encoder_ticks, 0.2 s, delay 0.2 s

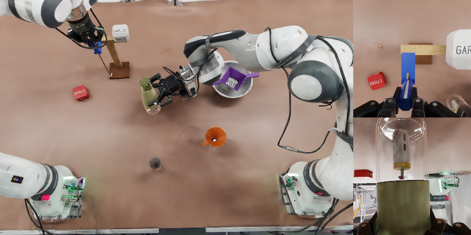R joints 28 45 22 -101 91 127 35, 333 140 136, -38 89 -23, -92 -40 0, 68. L joints -16 -2 -6 -122 0 122 -26, 501 335 280, 1 0 -100, 7 -100 0, 18. Camera -82 9 1055, 33 0 -94, -1 -100 -1
2367,2559,2304,899,3078,3488,2441,68,1867,2028,1976,661,2047,3434,1753,18

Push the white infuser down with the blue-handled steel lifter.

2367,2559,2304,899,3078,3488,2441,28,1870,2049,1981,687,2044,3431,1758,0
